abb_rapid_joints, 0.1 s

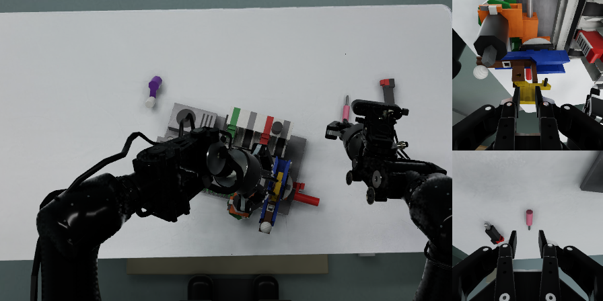R joints 100 -12 -64 76 -5 -3 -14, 482 -253 89, 49 -8 -87, 15 99 0, 35. L joints -102 1 30 -68 -81 12 37, 341 -62 157, -8 -49 -87, 96 -27 7, 23. Camera 186 27 1243, 21 0 -98, -1 -100 0
T_ROB_R: MoveAbsJ [99.8,-12.3,-63.7,76.2,-5.3,-3.5,-14.1], vmax, fine, tool0;
T_ROB_R: g_MoveTo 34.9;
T_ROB_L: MoveAbsJ [-102.3,1.0,29.6,-68.1,-80.8,11.6,37.1], vmax, fine, tool0;
T_ROB_L: g_MoveTo 23.2;

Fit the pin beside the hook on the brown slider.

T_ROB_R: MoveAbsJ [95.8,-10.4,-63.6,70.8,-5.4,-2.6,-13.3], vmax, fine, tool0;
T_ROB_R: g_MoveTo 34.2;
T_ROB_L: g_MoveTo 0.0;
